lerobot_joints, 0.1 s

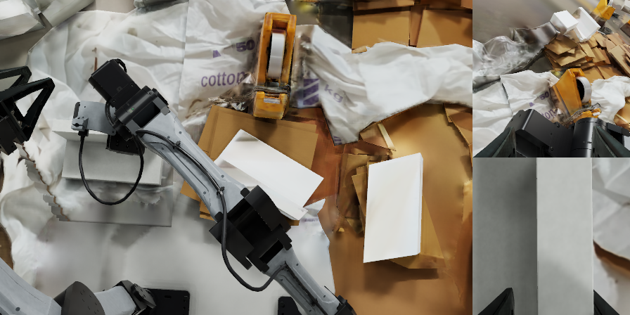R joints 46 141 131 -61 -20 -39, 338 250 90, -4 45 -89, 100 -1 -5, 43. L joints 41 94 120 -86 65 33, 331 277 430, 76 -54 -37, -41 -83 37, 48. Camera 148 2 983, 17 1 -98, 5 -100 0
{"right_j1.pos": 46.3, "right_j2.pos": 141.5, "right_j3.pos": 131.1, "right_j4.pos": -61.3, "right_j5.pos": -19.9, "right_j6.pos": -38.8, "right_grip.pos": 44, "left_j1.pos": 40.9, "left_j2.pos": 94.3, "left_j3.pos": 119.9, "left_j4.pos": -85.6, "left_j5.pos": 64.7, "left_j6.pos": 33.4, "left_grip.pos": 48}

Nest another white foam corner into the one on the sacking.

{"right_j1.pos": 44.9, "right_j2.pos": 135.9, "right_j3.pos": 134.3, "right_j4.pos": -67.4, "right_j5.pos": -20.6, "right_j6.pos": -39.4, "right_grip.pos": 45, "left_j1.pos": 40.9, "left_j2.pos": 94.3, "left_j3.pos": 119.9, "left_j4.pos": -85.6, "left_j5.pos": 64.7, "left_j6.pos": 33.4, "left_grip.pos": 49}
